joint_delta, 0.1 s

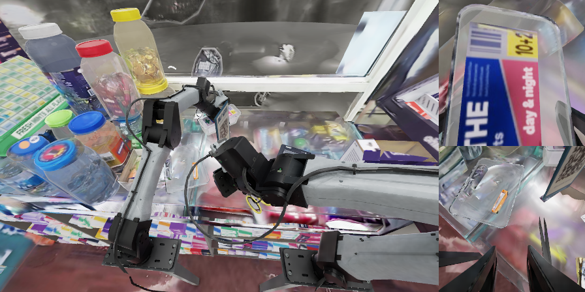R joints 63 70 42 -19 17 16, 196 28 147, 56 46 -69, 64 -77 1, 35. L joints -10 153 139 -46 27 33, 594 60 52, 35 -53 -77, -79 -61 6, 97. Camera -81 -4 559, 68 9 -72, 8 -100 -4

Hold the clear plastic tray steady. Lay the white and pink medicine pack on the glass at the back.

R500500500500500500501 L509465544452503512501
